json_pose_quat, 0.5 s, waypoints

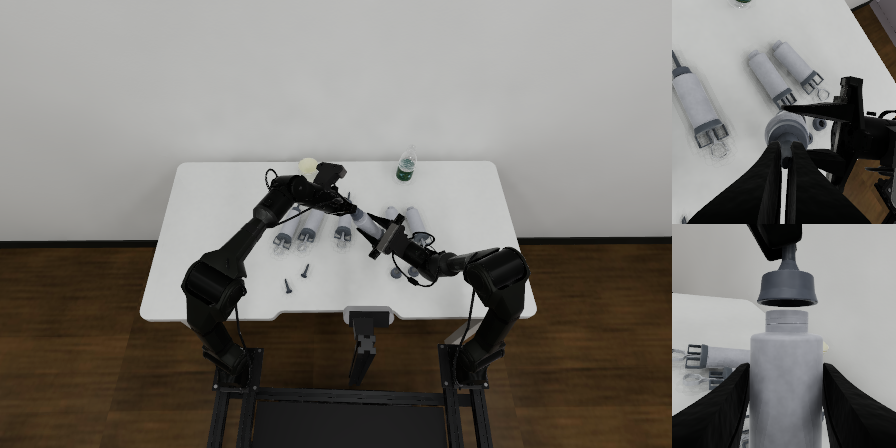R 345 -46 193, 65 75 -9, 74 -60 31, 43. L 347 5 278, 24 -63 -74, -54 -72 43, 6. Camera -164 45 1079, 50 -1 -87, -1 -100 0
{"right": {"position": [0.345, -0.046, 0.193], "rotation": [0.181, -0.616, -0.408, -0.649], "gripper": 0.043}, "left": {"position": [0.347, 0.005, 0.278], "rotation": [0.294, 0.903, -0.234, 0.206], "gripper": 0.006}}

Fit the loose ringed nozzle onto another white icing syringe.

{"right": {"position": [0.345, -0.046, 0.194], "gripper": 0.030}, "left": {"position": [0.347, -0.002, 0.266], "rotation": [0.295, 0.903, -0.234, 0.206], "gripper": 0.000}}
